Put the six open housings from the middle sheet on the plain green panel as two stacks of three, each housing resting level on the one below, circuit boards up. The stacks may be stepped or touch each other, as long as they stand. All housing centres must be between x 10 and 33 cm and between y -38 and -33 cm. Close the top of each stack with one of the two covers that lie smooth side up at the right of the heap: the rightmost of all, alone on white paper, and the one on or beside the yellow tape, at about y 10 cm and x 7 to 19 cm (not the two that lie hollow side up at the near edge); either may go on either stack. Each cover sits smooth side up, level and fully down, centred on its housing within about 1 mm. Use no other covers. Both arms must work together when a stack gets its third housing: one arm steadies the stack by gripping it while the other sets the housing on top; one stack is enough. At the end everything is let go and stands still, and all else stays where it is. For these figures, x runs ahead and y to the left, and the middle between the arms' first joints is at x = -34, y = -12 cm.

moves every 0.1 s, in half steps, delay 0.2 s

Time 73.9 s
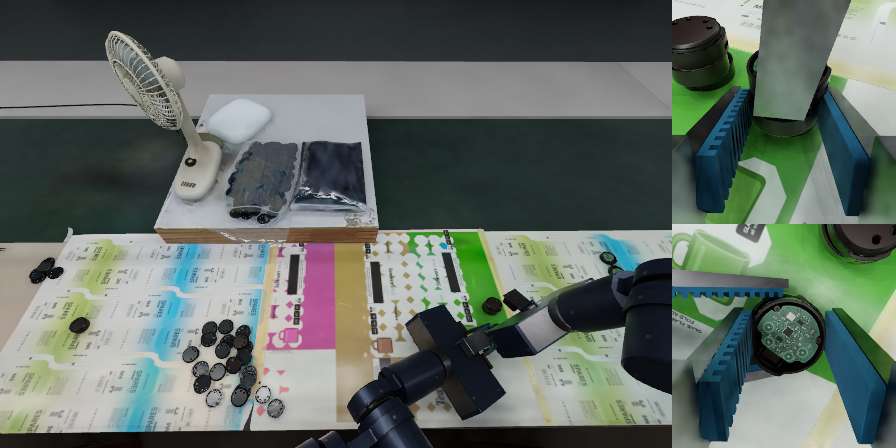C554 R578645295492599515589500545029e635587240 L578648294582542540544500410029e462597219

hold
hold
hold
hold
L500502500
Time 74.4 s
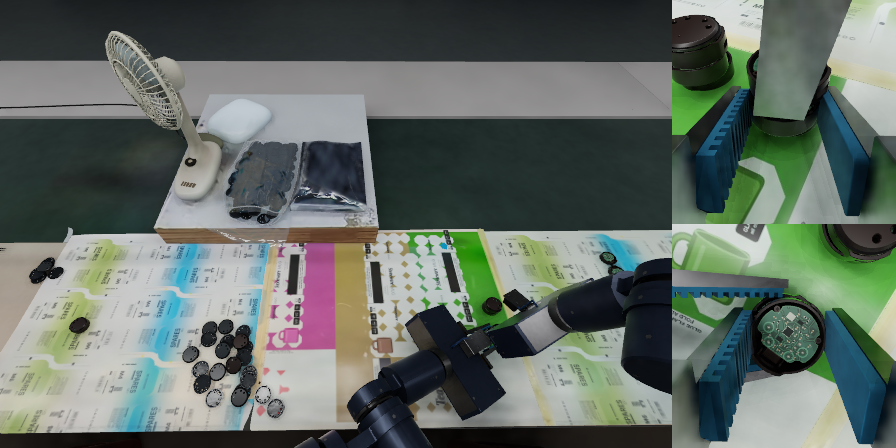C554 R578645295492599515589500545029e635587240 L578648294582542539543500410029e462597220

R500502500
R500506500
R500508500
R500508500
Re509494504
R500500500
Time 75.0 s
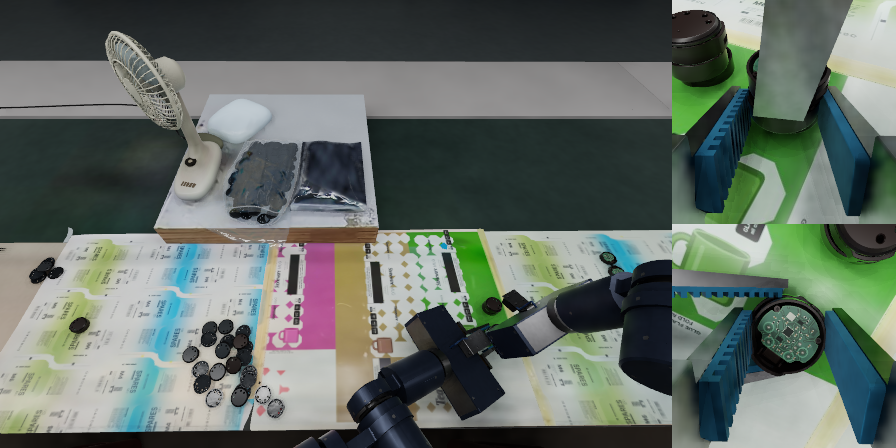C554 R578645295492598515589500545029e635587240 L578648294582542539544500410029e462597220

R500500500
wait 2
R502502501
hold
R502502501
R500504500
R500504500
hold
R500504500
R500504500
R500500500
